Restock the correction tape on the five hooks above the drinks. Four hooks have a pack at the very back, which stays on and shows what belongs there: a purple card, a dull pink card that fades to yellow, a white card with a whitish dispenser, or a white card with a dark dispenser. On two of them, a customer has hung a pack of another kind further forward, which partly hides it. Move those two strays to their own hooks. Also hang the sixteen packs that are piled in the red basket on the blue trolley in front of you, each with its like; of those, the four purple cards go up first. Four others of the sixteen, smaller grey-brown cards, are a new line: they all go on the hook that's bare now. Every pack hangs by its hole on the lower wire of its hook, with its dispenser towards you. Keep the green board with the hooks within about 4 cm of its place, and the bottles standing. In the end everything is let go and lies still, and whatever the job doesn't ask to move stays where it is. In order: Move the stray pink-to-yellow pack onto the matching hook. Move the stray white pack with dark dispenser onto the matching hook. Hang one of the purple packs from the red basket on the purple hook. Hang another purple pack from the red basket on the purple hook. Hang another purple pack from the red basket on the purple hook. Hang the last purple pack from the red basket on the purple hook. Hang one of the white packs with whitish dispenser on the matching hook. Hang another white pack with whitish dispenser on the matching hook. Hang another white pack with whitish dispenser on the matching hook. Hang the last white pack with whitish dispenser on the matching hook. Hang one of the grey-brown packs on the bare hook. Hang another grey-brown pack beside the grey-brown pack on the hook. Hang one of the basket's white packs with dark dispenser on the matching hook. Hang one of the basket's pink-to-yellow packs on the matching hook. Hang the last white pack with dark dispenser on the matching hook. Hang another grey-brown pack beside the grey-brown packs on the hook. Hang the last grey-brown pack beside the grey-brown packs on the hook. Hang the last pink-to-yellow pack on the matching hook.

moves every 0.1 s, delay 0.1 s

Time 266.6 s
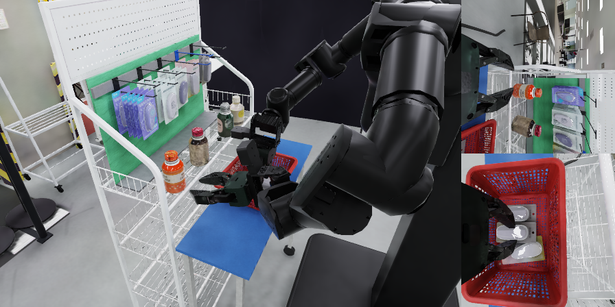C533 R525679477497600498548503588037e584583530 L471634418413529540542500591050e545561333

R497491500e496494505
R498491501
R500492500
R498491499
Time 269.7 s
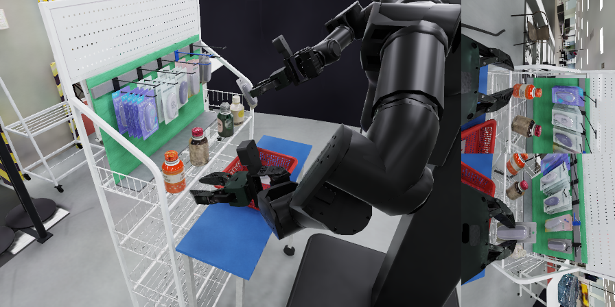C533 R512609523420553529537504593037e617557566 L471634418413529540542500591050e545561333

R482477533508499515490
R482488530506499511490
R482491527505499510490
R489495518504500506490
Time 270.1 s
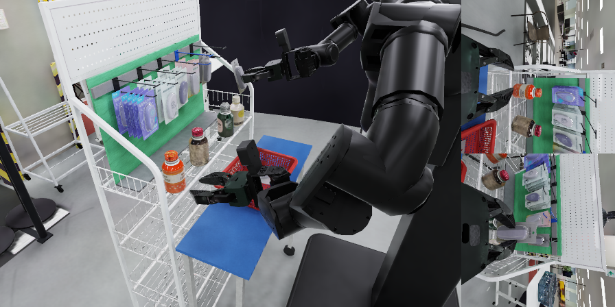C533 R503597536409528531533502594037e623554568 L471634418413529540542500591050e545561333

R490498514503500505490
R488498513502500506490
R488500515503500505490
R490500511503500504490
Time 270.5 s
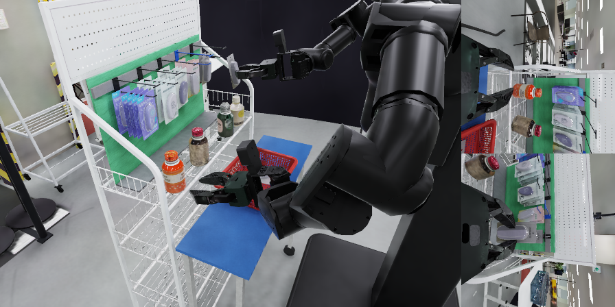C533 R498595543407519532533501595037e622554568 L471634418413529540542500591050e545561333

R492500509502500503490
R494500506501500502490
R495500506501500502490
R495500505501499503490
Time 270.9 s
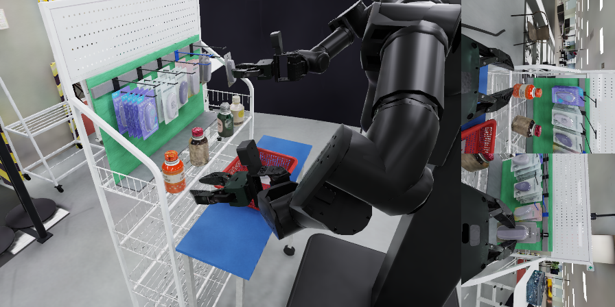C533 R495594546407514532533501594037e621556567 L471634418413529540542500591050e545561333

R495501506
R495501506501500502490
R496500503
R499501501
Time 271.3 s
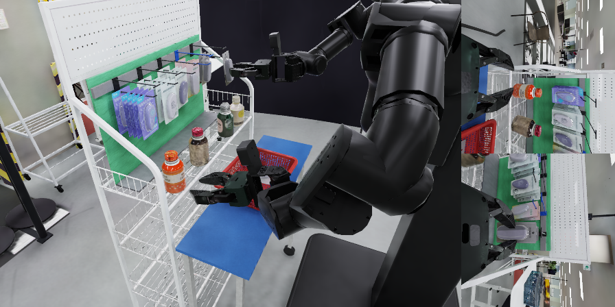C533 R493594548406510532532501595037e620556567 L471634418413529540542500591050e545561333

hold
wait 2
R498502500
R497502501
R496502501
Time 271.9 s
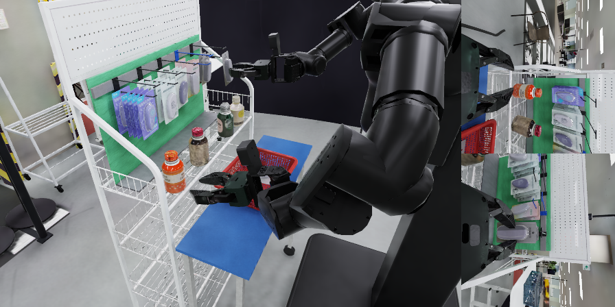C533 R493594548406510532532500595037e620557566 L471634418413529540542500591050e545561333

R496502502
R495502502
R495502502
R494502502
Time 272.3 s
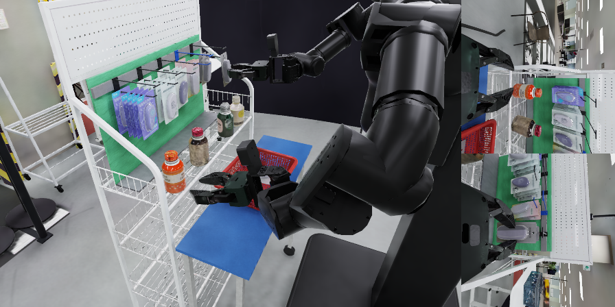C533 R491595549406510532532500595037e618558566 L471634418413529540542500591050e545561333

R494502503
R495501503
R498500501
hold
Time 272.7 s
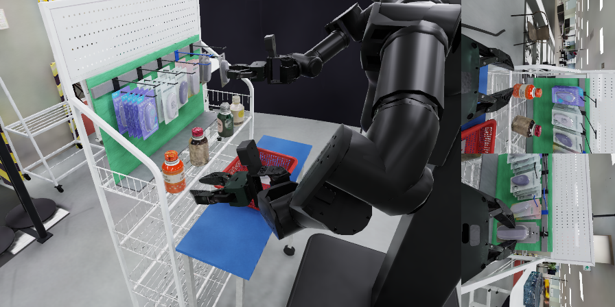C533 R489596550406510532532500595037e617558566 L471634418413529540542500591050e545561333

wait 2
R495501502
R491503504
R487502507
R486501507
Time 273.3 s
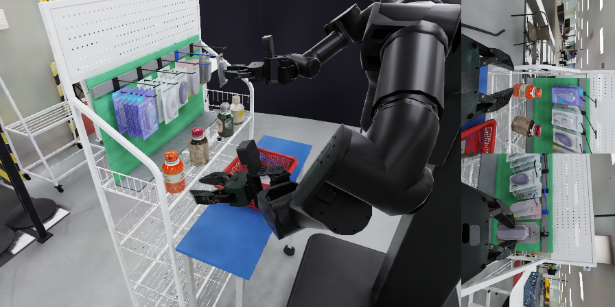C533 R487597550406510532532501595037e616559565 L471634418413529540542500591050e545561333

R486500507
R492501504
R494501504
R493501504
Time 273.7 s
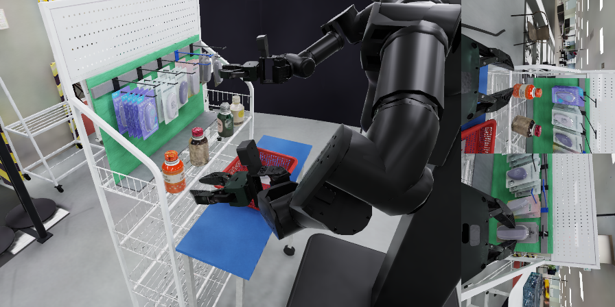C533 R483597553406510532532501595037e613560564 L471634418413529540542500591050e545561333

R493501504
R493500504
R493501503
R493500504
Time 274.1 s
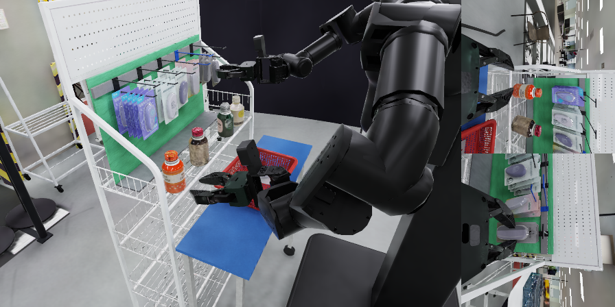C533 R480597554406510532532501595037e611560564 L471634418413529540542500591050e545561333

R496501502
R498501501501500500521
R499501500501500500521
R500501501500500499517
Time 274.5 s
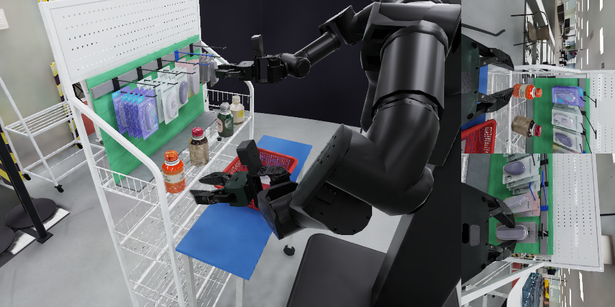C533 R478597555406510532532500595045e610560564 L471634418413529540542500591050e545561333

R501501500500500499507
hold
hold
hold
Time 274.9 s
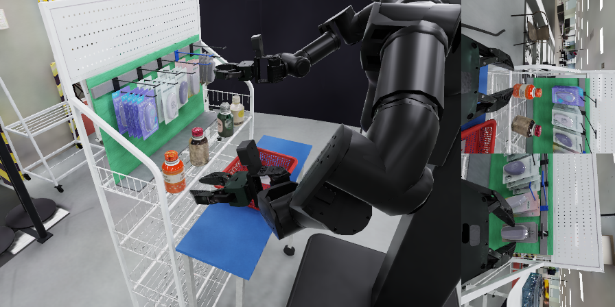C533 R478597555406510532532500595057e611560564 L471634418413529540542500591050e545561333

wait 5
R511501496
R522501492
R528505483498498498500
R528506477497497496500
R528506474496497495500
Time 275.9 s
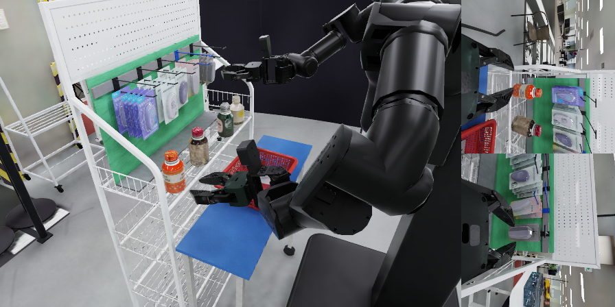C533 R487598551406512531531500595057e615558565 L471634418413529540542500591050e545561333

R519504481497497497500
R517506479496496495500
R520509475495496493500
R523509469494495492500
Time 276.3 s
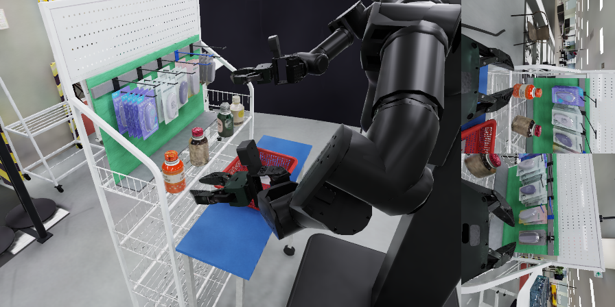C533 R495600543406520526527503596057e621556567 L471634418413529540542500591050e545561333

R515506478496496495500
R513508478495496494500
R515514474493496491500
R516515469493495490500
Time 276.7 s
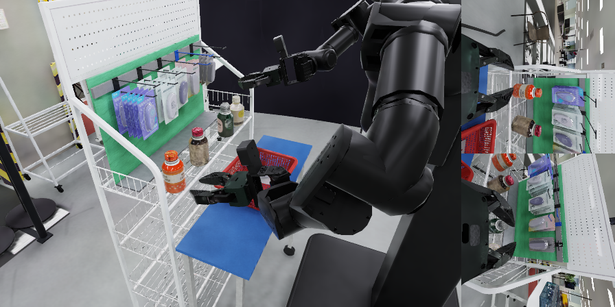C533 R502604533407532519523508597057e624554568 L471634418413529540542500591050e545561333

R509507480496496495500
R507510481495497495500
R509517476493497491500
R510519471492495490500
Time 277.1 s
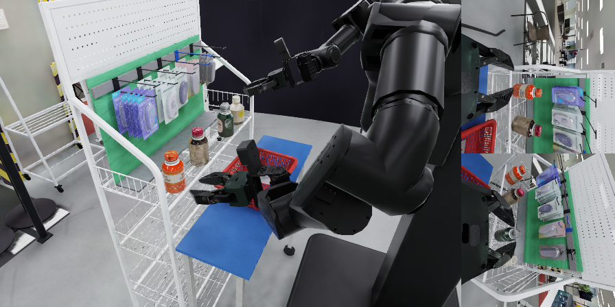C533 R507610524411543512519513597057e624554568 L471634418413529540542500591050e545561333

R508518472491495491500
R508521471491496490500
R507519473492496491500
R506519473492497491500
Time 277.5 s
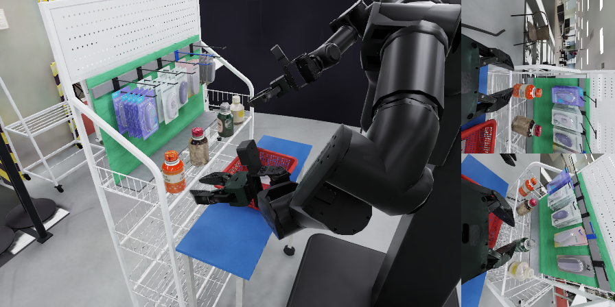C533 R511618512418557500516523596057e621555567 L471634418413529540542500591050e545561333

R507521473493498490500
R507521473493497490500
R507521475494499489500
R507522475496501488500
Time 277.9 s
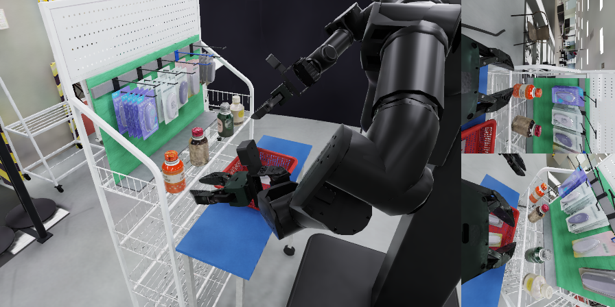C533 R514627501427568491517531594057e616559565 L471634418413529540542500591050e545561333

R506520473497500488500
R506520474499502487500
R506521475501504486500
R504516479501503489500
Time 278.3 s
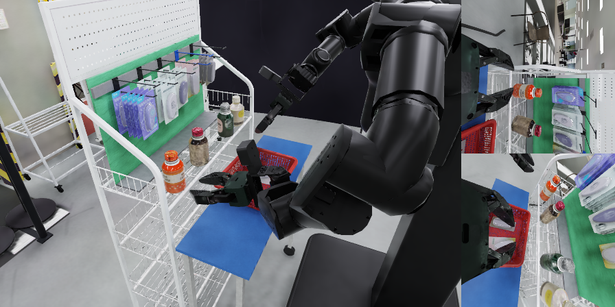C533 R518636491442581491525529592057e607564561 L471634418413529540542500591050e545561333

R505516480502504488500
R507520477503505485500
R503514479501503490500
R503515482501504490500
